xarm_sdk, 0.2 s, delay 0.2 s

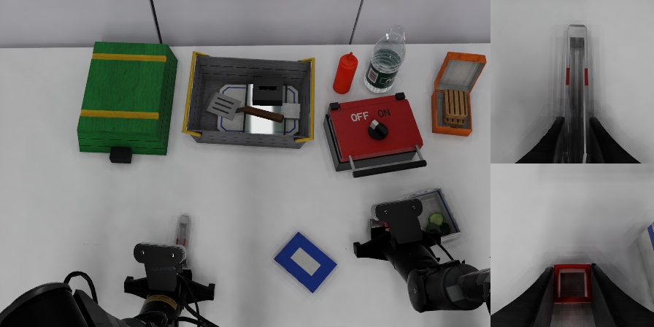R 322 -224 13, 69 11 -72, 17 -99 0, 25. L 247 141 14, 69 -6 -72, -9 -100 -1, 16. Camera 17 24 924, 43 0 -90, 0 -100 0
right.set_servo_cartesian([322.3, -224.0, 13.3, 179.6, -44.3, 9.9])
right.set_gripper_position(210)
left.set_servo_cartesian([247.5, 141.1, 13.7, -179.6, -43.7, -5.3])
left.set_gripper_position(133)

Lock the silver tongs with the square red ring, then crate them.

right.set_servo_cartesian([322.4, -224.8, 26.1, 181.1, -43.3, 7.9])
right.set_gripper_position(119)
left.set_servo_cartesian([247.9, 138.2, 29.0, -178.8, -44.5, -7.2])
left.set_gripper_position(0)
